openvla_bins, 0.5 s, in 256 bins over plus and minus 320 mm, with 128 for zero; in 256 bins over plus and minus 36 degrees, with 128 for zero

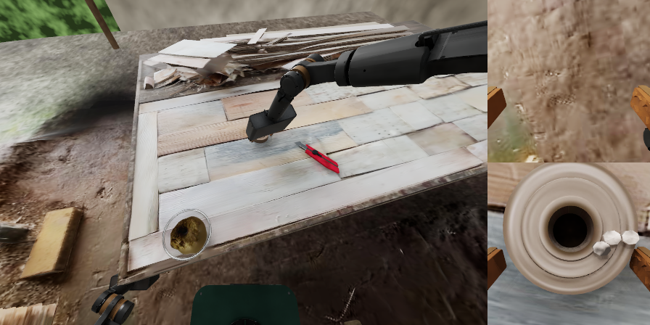R 69 -99 627, -13 25 96, 92 -34 21, 72. L -432 491 760, -4 28 96, 100 2 4, 72. Base. Camera 496, 0 -55 -84

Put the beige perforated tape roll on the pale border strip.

126 125 132 128 128 128 255 128 128 128 128 128 128 255 128 128 128
